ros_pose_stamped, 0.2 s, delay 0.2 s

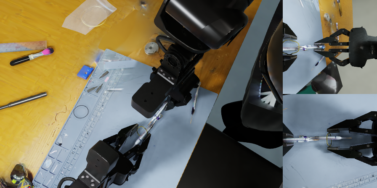R 285 -83 36, 2 21 -98, 100 -9 0, 9. L 293 11 27, -8 -93 -35, -100 9 0, 28. Camera 155 207 961, 19 -28 -94, -83 -56 0
right_pose: {position: {x: 0.2855, y: -0.0832, z: 0.0358}, orientation: {x: -0.733, y: -0.672, z: -0.077, w: 0.072}}
right_gripper: {position: 0.0087}
left_pose: {position: {x: 0.2926, y: 0.0112, z: 0.0271}, orientation: {x: 0.555, y: -0.604, z: 0.385, w: 0.423}}
left_gripper: {position: 0.0277}

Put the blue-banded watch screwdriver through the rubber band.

right_pose: {position: {x: 0.2871, y: -0.0654, z: 0.0365}, orientation: {x: -0.732, y: -0.673, z: -0.079, w: 0.070}}
right_gripper: {position: 0.0000}
left_pose: {position: {x: 0.2926, y: 0.0113, z: 0.0270}, orientation: {x: 0.555, y: -0.604, z: 0.385, w: 0.423}}
left_gripper: {position: 0.0172}
